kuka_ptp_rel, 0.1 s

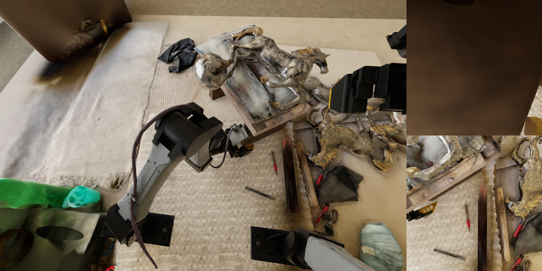R joints -12 77 97 -84 -5 -11, 273 -260 437, 44 1 -90, 1 -100 -1, 94. L joints -35 149 50 83 27 8, 349 -115 73, 43 -86 -26, -89 -45 0, 59. Camera 61 1 696, 42 9 -90, 12 -99 -5

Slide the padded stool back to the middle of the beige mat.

L: PTP_REL {A1 -0.04, A2 0.02, A3 -0.03, A4 0.05, A5 -0.03, A6 0.01}
L: GRIP(50.3)
